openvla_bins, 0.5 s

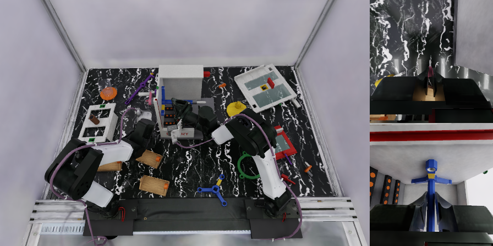R -49 -86 1021, -87 -41 28, -2 -53 -85, 18. L -169 75 1056, 1 -24 97, 100 1 -1, 9. Camera 959, -1 -52 -86

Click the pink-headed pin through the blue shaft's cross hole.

128 128 128 128 128 128 0 95 138 99 71 137 114 0
